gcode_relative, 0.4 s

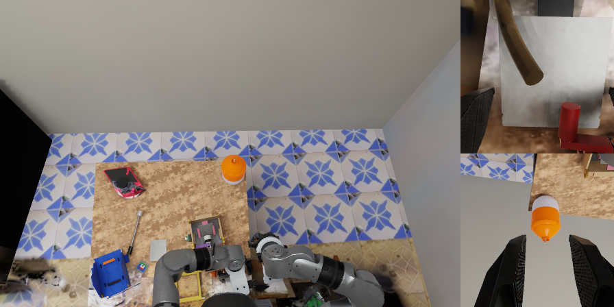R 246 -93 284, 50 8 -86, -16 99 0, 29. L 165 -26 15, -26 -6 -96, -22 97 0, 81. Camera 73 13 1146, 44 -3 -90, -3 -100 2

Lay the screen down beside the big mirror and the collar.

T1 G91 G1 X0.0 Y0.0 Z0.0 A0.0 B0.0 C0.0 S28.4
T2 G91 G1 X0.7 Y0.2 Z-5.0 A0.0 B0.0 C0.0 S81.8
